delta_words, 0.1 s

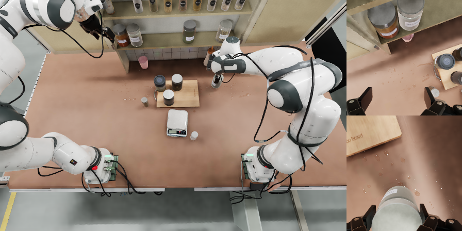R 317 945 664, 0 100 0, 30 0 95, 70. L -357 573 646, 8 97 24, 94 0 -33, 84. Camera 1048, -1 93 36, 100 1 0

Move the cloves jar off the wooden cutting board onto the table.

R left 1 down 21 away 4 tipaway 0 close 22 L right 0 open 1
